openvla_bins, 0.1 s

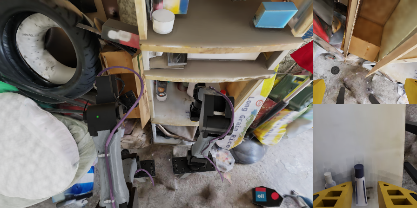R 221 76 923, 1 53 85, -13 84 -53, 23. L -144 -1 622, -7 -12 99, 89 -45 1, 84. Camera 1349, -2 -51 -86

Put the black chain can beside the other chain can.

128 119 122 134 128 125 63 128 128 128 128 128 128 232
